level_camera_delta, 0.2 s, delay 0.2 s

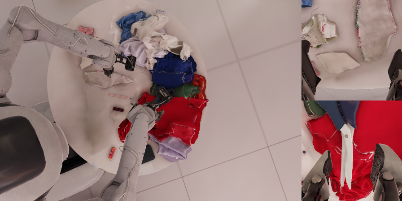R 24 1438 68, 25 94 22, 67 -1 -74, 52. L -188 1449 275, 0 100 -1, -19 -1 -98, 92. Camera 1575, 0 100 8, 100 0 0

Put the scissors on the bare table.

R506498517502502498496 L498497519501499500508
